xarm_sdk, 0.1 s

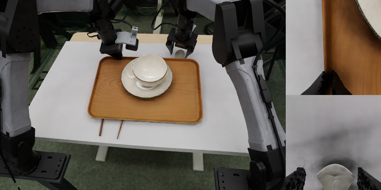R 485 -108 26, 11 7 -99, -26 -96 -10, 60. L 418 124 57, 14 -16 -98, -99 -2 -14, 9. Camera -167 -67 560, 62 12 -78, 11 -99 -6
right.set_servo_cartesian([484.8, -107.7, 26.5, -174.3, -5.1, -15.6])
right.set_gripper_position(541)
left.set_servo_cartesian([418.4, 123.7, 57.3, -171.7, -9.5, -90.2])
left.set_gripper_position(84)

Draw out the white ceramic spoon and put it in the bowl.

right.set_servo_cartesian([484.7, -108.6, 24.6, -174.2, -5.2, -15.4])
right.set_gripper_position(538)
left.set_servo_cartesian([422.7, 125.2, 62.6, -170.0, -9.7, -91.0])
left.set_gripper_position(0)
